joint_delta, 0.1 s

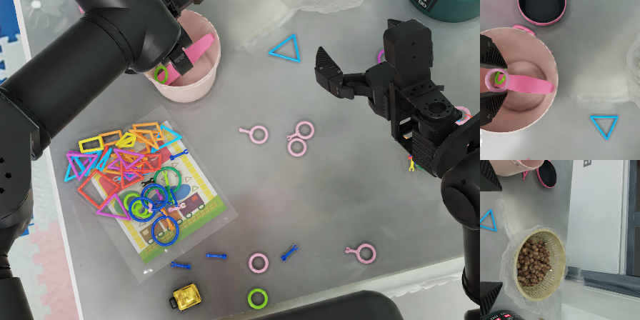R joints 2 -13 -9 -146 -33 83 -11, 483 -230 226, 80 13 -58, 15 -99 -1, 108. L joints -94 9 -109 -62 67 62 -24, 563 38 128, 16 -6 -99, -90 -41 -12, 31. Camera 154 27 1110, 20 -5 -98, -25 -97 0

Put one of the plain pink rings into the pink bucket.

L540472482568475460482469
